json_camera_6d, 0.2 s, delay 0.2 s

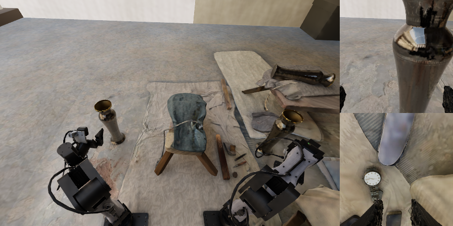R 504 307 683, 19 75 63, 81 25 -54, 29. L -405 90 809, 12 -71 69, 99 7 -10, 93. Camera 870, 0 -68 -73
{"right": {"position": [0.504, 0.307, 0.683], "rotation": [0.560, -0.610, 0.560, 0.806, 0.245, -0.539], "gripper": 0.029}, "left": {"position": [-0.405, 0.090, 0.809], "rotation": [-0.020, -0.696, -0.718, 0.992, 0.074, -0.100], "gripper": 0.093}}

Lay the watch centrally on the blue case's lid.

{"right": {"position": [0.472, 0.347, 0.707], "rotation": [0.427, -0.661, 0.617, 0.895, 0.215, -0.390], "gripper": 0.030}, "left": {"position": [-0.405, 0.090, 0.809], "rotation": [-0.021, -0.696, -0.718, 0.992, 0.074, -0.100], "gripper": 0.094}}
